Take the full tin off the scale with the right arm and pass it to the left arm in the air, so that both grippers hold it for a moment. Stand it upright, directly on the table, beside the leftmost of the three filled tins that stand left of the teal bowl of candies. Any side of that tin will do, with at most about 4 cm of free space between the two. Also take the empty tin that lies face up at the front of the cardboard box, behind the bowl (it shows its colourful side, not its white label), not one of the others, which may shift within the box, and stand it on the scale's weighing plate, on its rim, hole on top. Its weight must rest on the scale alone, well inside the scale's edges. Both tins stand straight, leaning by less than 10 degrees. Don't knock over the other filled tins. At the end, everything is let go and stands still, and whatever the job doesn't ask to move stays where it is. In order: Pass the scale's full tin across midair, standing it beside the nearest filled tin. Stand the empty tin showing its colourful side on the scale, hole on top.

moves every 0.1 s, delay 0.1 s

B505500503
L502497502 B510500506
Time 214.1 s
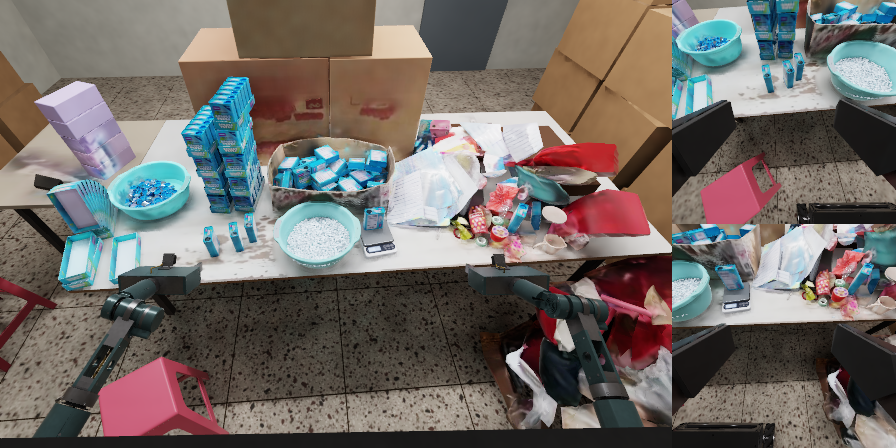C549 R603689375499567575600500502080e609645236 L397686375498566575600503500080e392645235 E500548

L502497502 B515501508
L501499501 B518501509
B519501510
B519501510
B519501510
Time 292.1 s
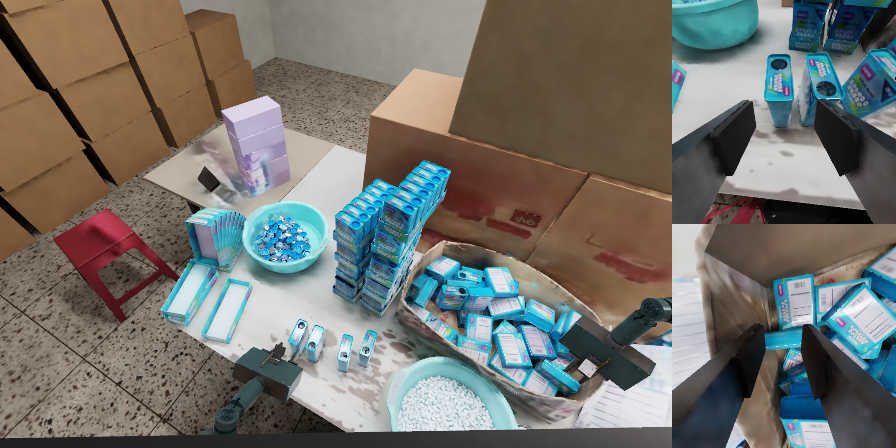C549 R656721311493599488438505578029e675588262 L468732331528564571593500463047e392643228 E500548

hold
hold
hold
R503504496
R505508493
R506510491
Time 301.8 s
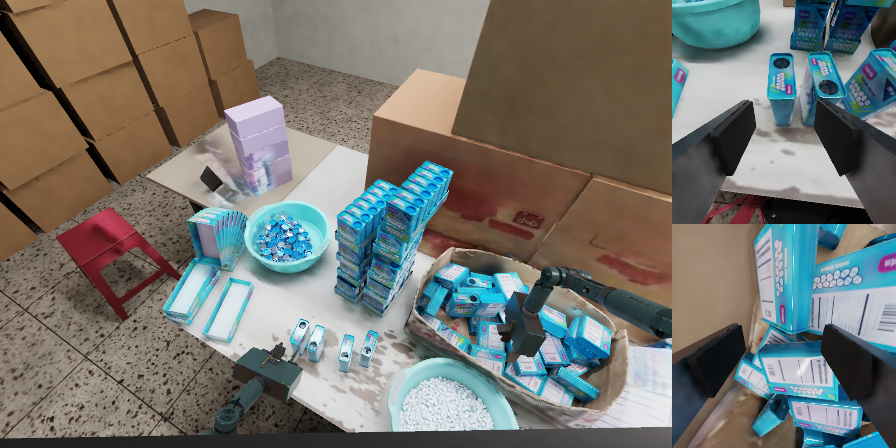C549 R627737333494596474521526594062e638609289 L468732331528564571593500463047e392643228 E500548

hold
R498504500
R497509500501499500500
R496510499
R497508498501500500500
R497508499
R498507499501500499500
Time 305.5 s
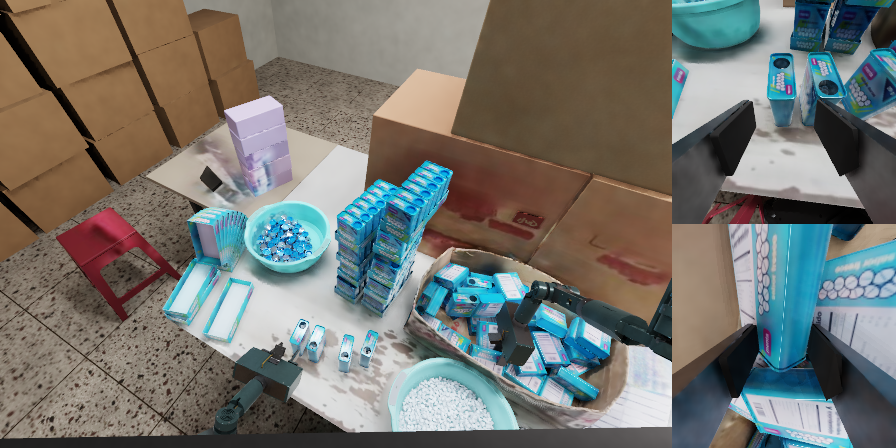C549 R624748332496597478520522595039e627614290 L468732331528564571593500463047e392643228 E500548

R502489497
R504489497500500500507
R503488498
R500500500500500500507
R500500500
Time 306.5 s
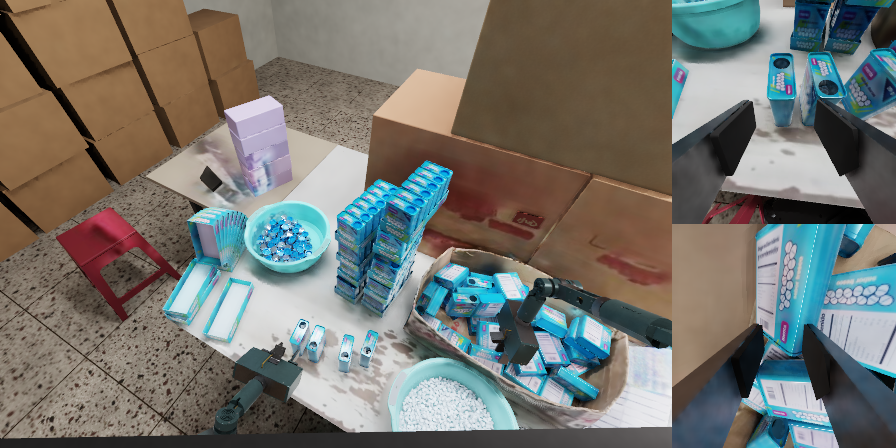C549 R623743330495597478518523596031e637611287 L468732331528564571593500463047e392643228 E500548

hold
R500500500500500500507
hold
R500500500500500500507
hold
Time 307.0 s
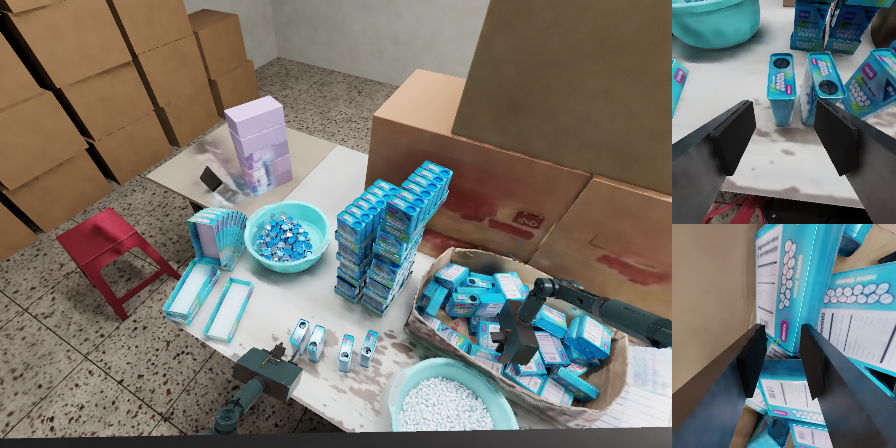C549 R623743330495597478518523596026e637611287 L468732331528564571593500463047e392643228 E500548

R500500500500500500507
hold
R500500500500500500507
hold
R500500500500500500507
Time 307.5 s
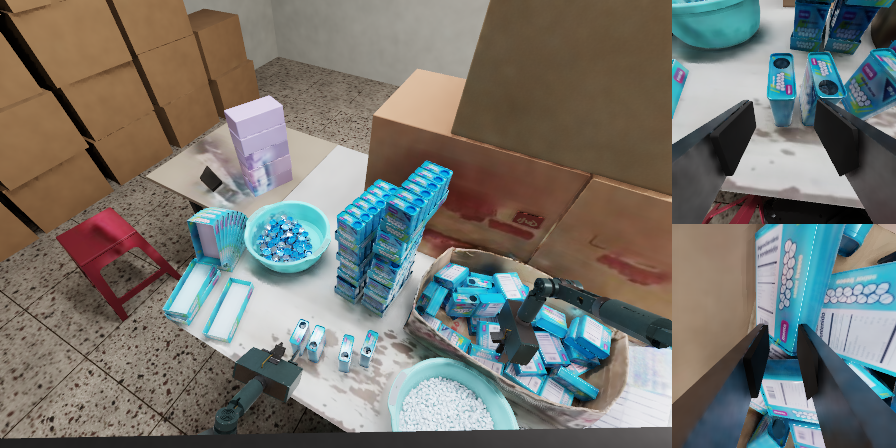C549 R623743330495597478518523596022e637611287 L468732331528564571593500463047e392643228 E500548

hold
R500500500500500500507
hold
R500500500500500500507
hold
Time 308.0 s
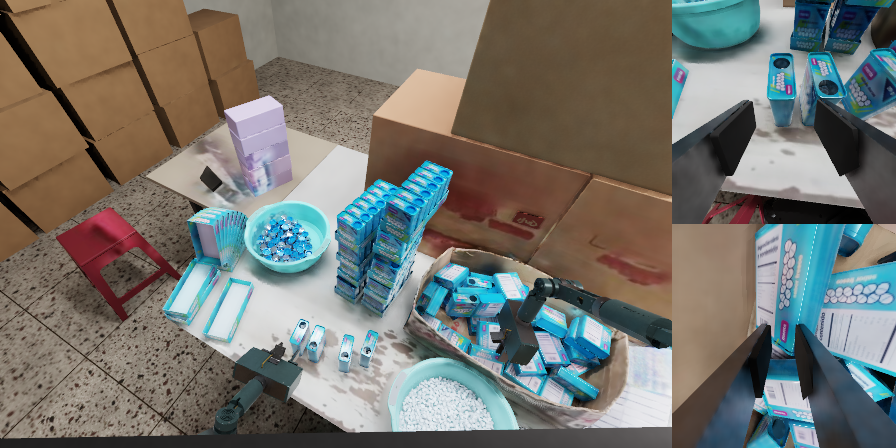C549 R623743330495597478518523596018e637611287 L468732331528564571593500463047e392643228 E500548

R500500500500500500507
hold
R500500500500500500507
hold
R500500500500500500507
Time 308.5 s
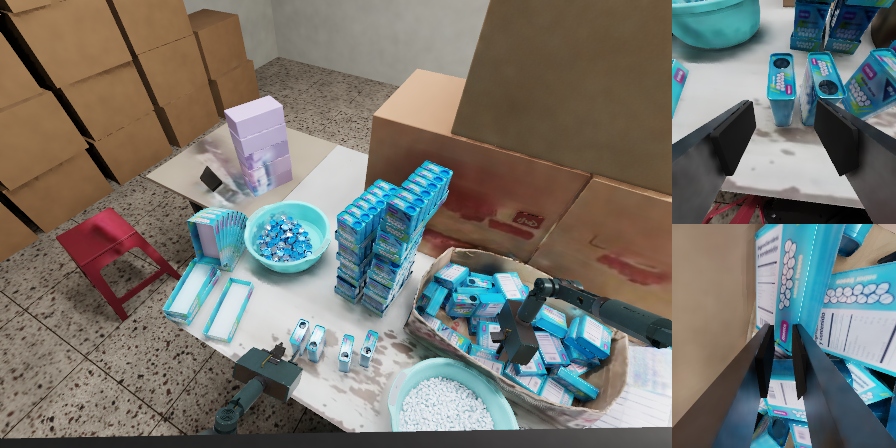C549 R623743330495597478518523596013e637611287 L468732331528564571593500463047e392643228 E500548

hold
R500500500500500500507
hold
R500500500500500500507
hold
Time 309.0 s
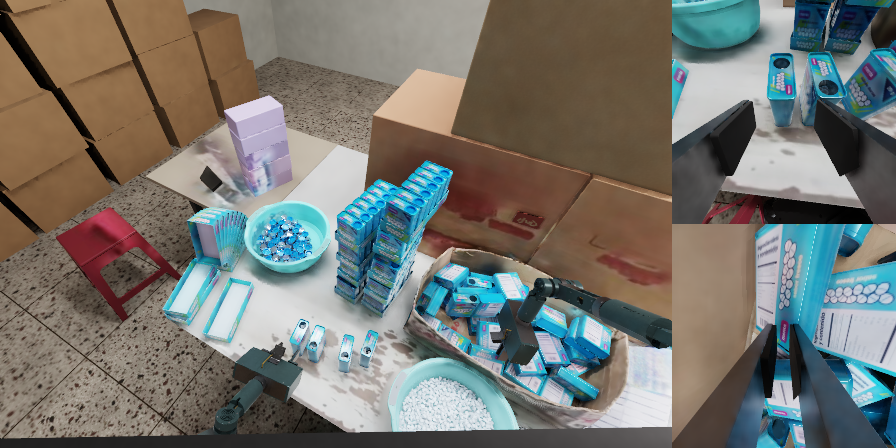C549 R623743330495597478518523596009e637611287 L468732331528564571593500463047e392643228 E500548

R500500500500500500507
hold
R500500500500500500507
hold
R500500500500500500507
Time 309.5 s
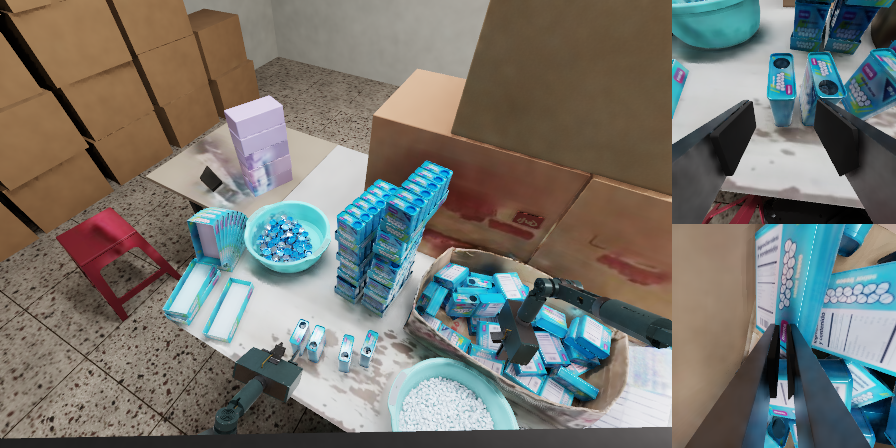C549 R623743330495597478518523596005e637611287 L468732331528564571593500463047e392643228 E500548

hold
R500500500500500500507
hold
R500500500500500500507
hold
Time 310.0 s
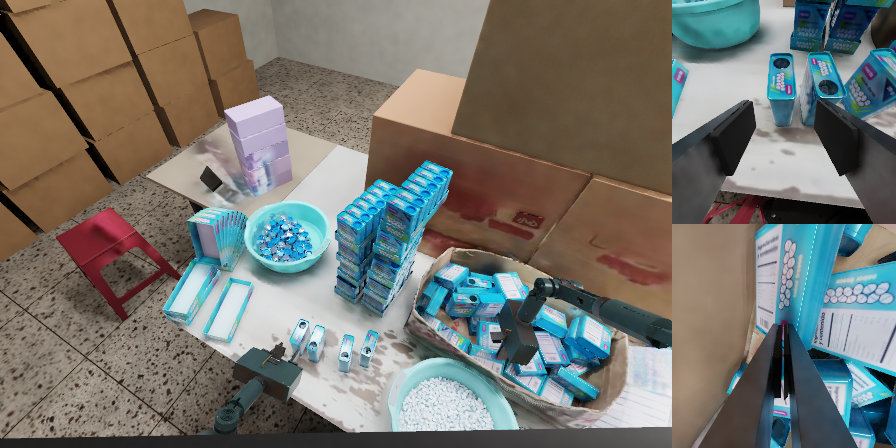C549 R623743330495597478518523596000e637611287 L468732331528564571593500463047e392643228 E500548

hold
hold
R500496501500500500525
R501493501500500500525
R502496502500505500540
R504499502499511500538
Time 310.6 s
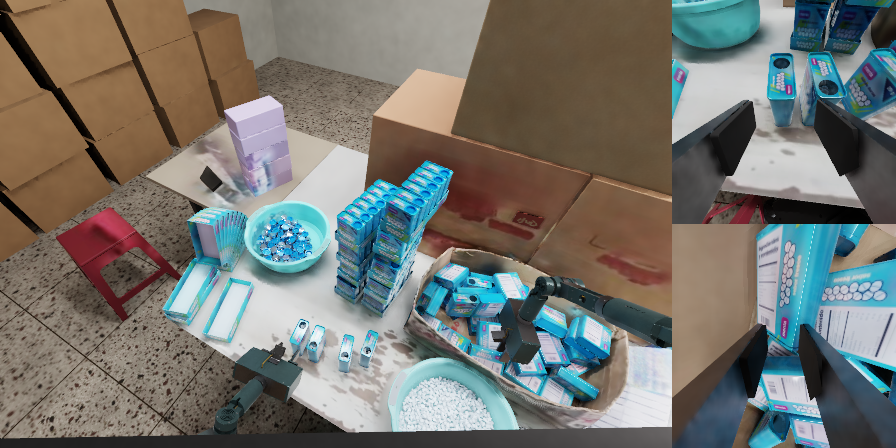C549 R624741330495597478520523595035e639610286 L468732331528564571593500463047e392643228 E500548

R503500502499512500517
R503500503500513500500
R502501501500507500500
R501502500
R500502500
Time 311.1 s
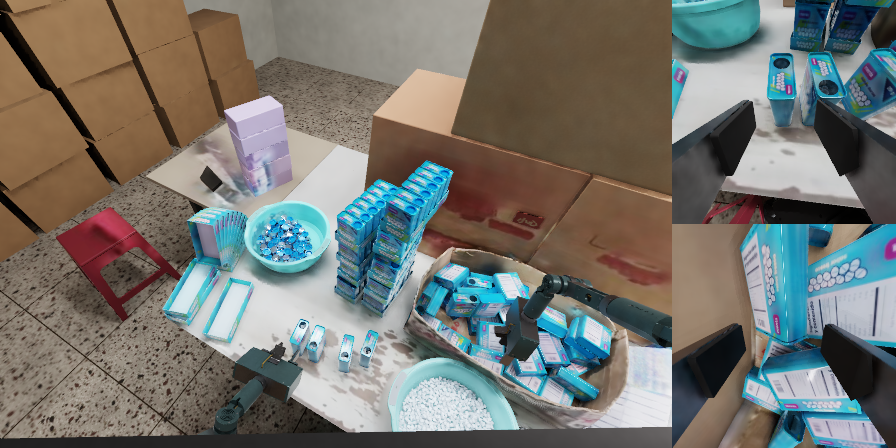C549 R625741332491597478537524590062e639611286 L468732331528564571593500463047e392643228 E500548

R500502499
R499504499
R500506499
R499508498
R498508498
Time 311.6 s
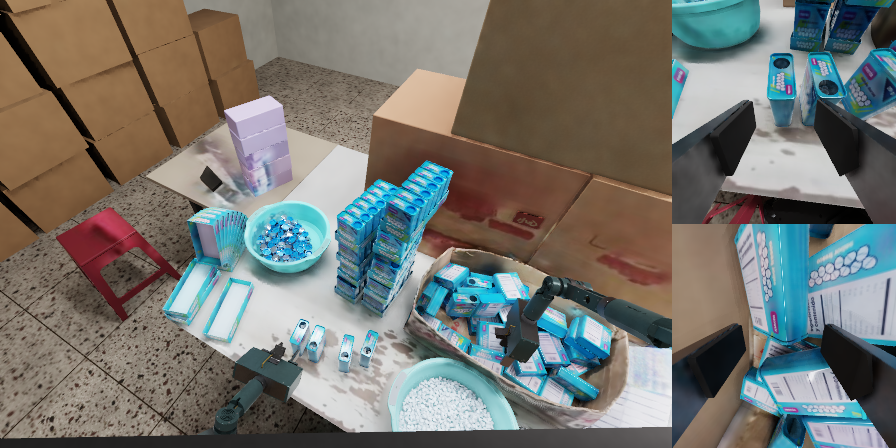C549 R626743331491597478537524590062e637612287 L468732331528564571593500463047e392643228 E500548

R498508498
R499506498
R499505498
R500506498
R499506498
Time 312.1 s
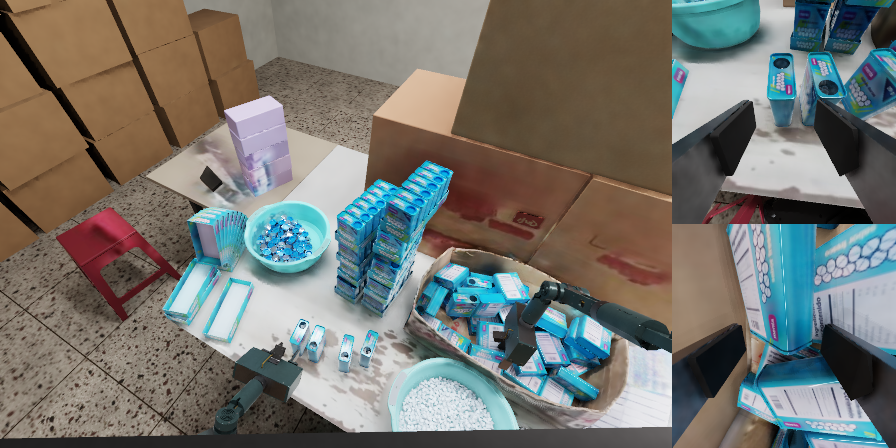C549 R625746330491597478537524590062e633613287 L468732331528564571593500463047e392643228 E500548

R498505498
R498504498
R499503497
R499503497
R500502497
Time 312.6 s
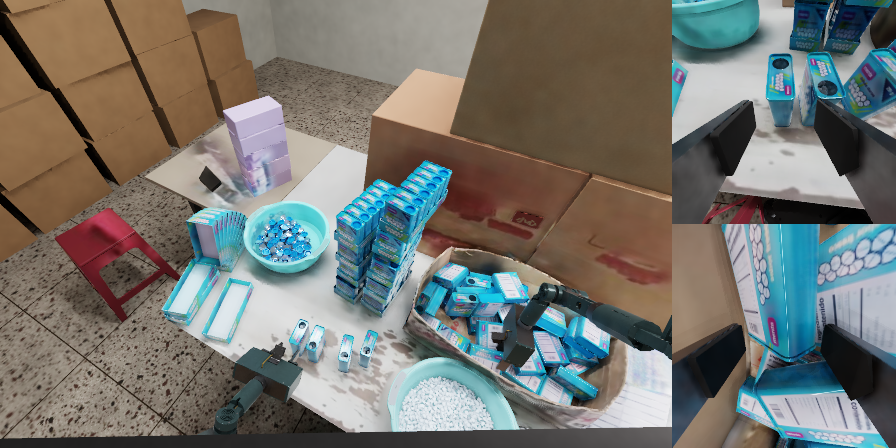C549 R625748330490597479538523590062e630614288 L468732331528564571593500463047e392643228 E500548

R499502496
R499503495
R499503496
R499504495
R500503496
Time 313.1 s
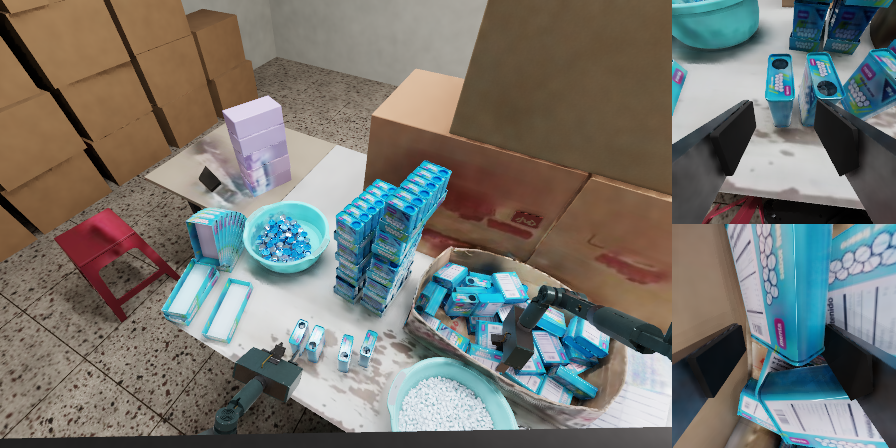C549 R624749329490597479537523590062e631615287 L468732331528564571593500463047e392643228 E500548

R500504497500500500495
R500500500500500500495 B500500500
R500500500500500500500
R504502498
R501497500
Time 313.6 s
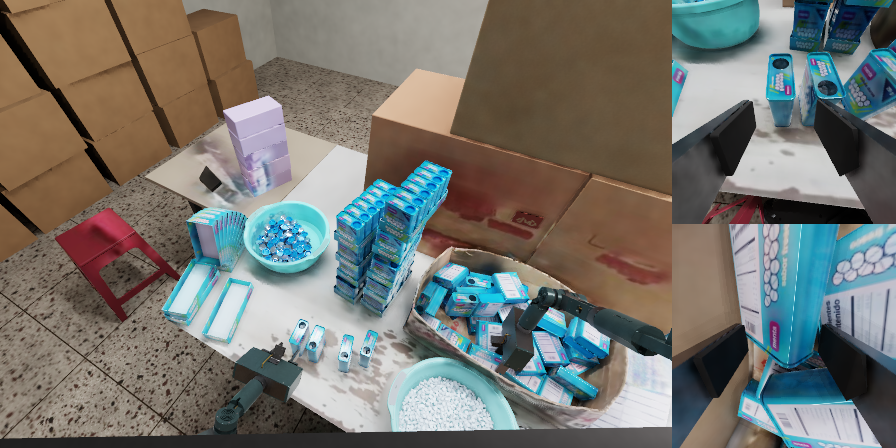C549 R624749328491597479537523590058e632615286 L468732331528564571593500463047e392643228 E500548

Re503499499
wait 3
R499501500
R498503500
R498502500
R497502500
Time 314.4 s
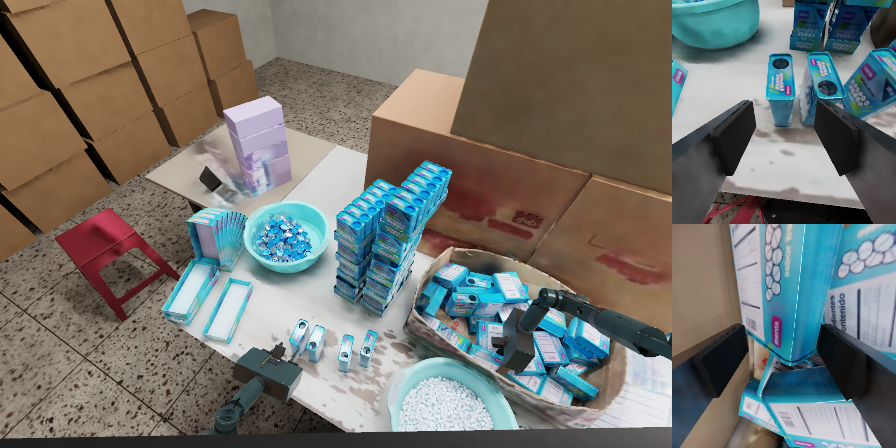C549 R624749328491597478537523590058e632615286 L468732331528564571593500463047e392643228 E500548

R498503500
R498503500
R499503500
R500503500
R499503500
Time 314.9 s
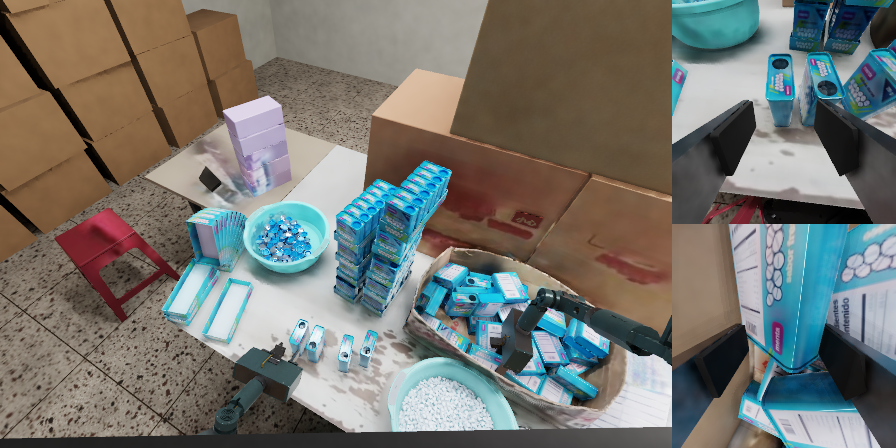C549 R624750328491597478537524590057e630616287 L468732331528564571593500463047e392643228 E500548

hold
hold
hold
hold
hold
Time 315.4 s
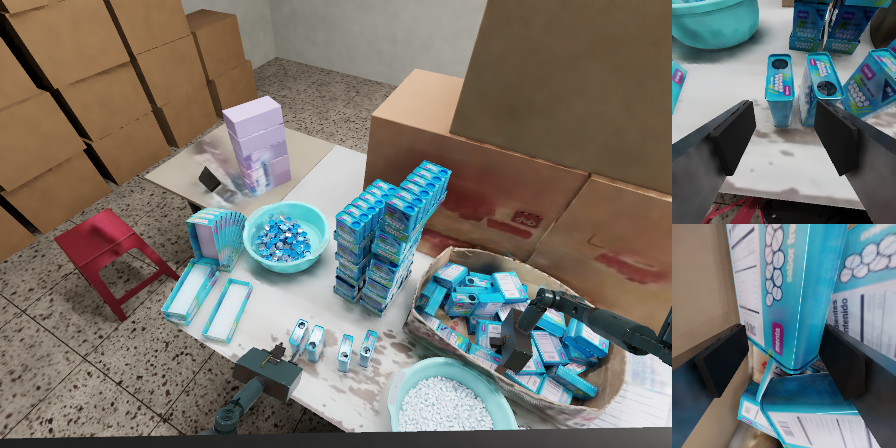C549 R624750328491597478537524590057e629616287 L468732331528564571593500463047e392643228 E500548

hold
R500500501500500500495
R500500501500500500495
R500501501500500500494
R500501501500500500494
R499500501500500500494
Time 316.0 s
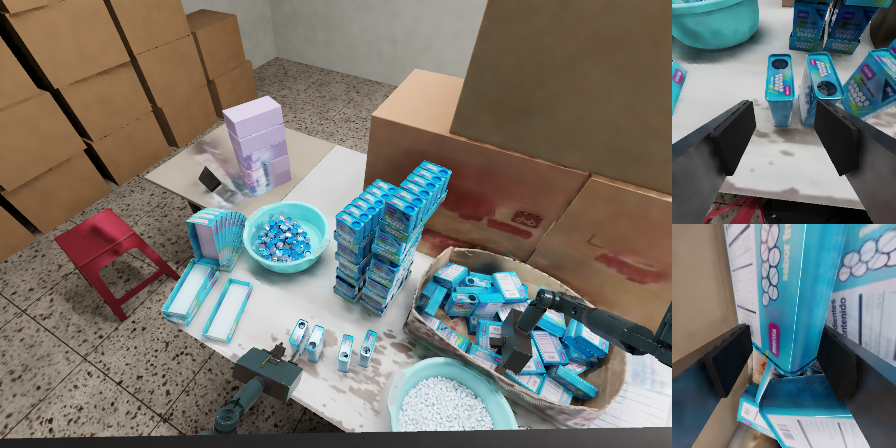C549 R624751328491597478537524590050e628616287 L468732331528564571593500463047e392643228 E500548

R500500500500500500495
R501500500500500500495
R500500500500500500507
hold
hold
